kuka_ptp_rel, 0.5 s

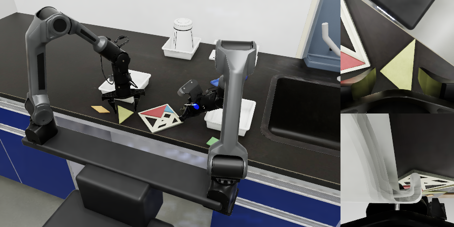R joints 17 119 -48 -81 -42 29, 328 -64 33, 21 74 -65, -97 25 -3, 0. L joints -30 106 -54 1 43 -66, 259 152 31, -2 0 -100, -58 82 1, 70. Camera -515 -365 730, 72 30 -62, 39 -92 0

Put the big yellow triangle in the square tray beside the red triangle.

R: PTP_REL {A1 -0.17, A2 0.17, A3 -0.37, A4 -0.64, A5 -0.38, A6 0.65}
L: PTP_REL {A1 0.18, A2 0.02, A3 0.00, A4 -0.41, A5 0.04, A6 0.55}
L: GRIP(70.3)
